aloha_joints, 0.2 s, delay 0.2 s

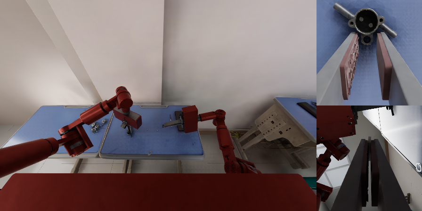R joints 129 -97 -70 -52 60 108 6, 437 -49 112, -13 98 -18, -18 -20 -96, 1. L joints -131 -96 148 -82 -36 113 145, 455 176 19, -8 5 -100, 49 87 0, 15. Torso joints 589. Base. Head 0 48. Camera 111 -2 637, 67 0 -74, 0 -100 0
[-2.294, -1.671, 2.586, -1.440, -0.635, 1.964, 2.526, 0.16, 2.245, -1.698, -1.217, -0.899, 1.053, 1.878, 0.098, 0.02, 0.589, 0.000, 0.000, 0.000, 0.000, 0.836]

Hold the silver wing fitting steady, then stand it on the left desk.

[-2.291, -1.674, 2.591, -1.427, -0.629, 1.953, 2.527, 0.16, 2.245, -1.698, -1.217, -0.899, 1.053, 1.878, 0.098, 0.00, 0.589, 0.000, 0.000, 0.000, 0.000, 0.835]
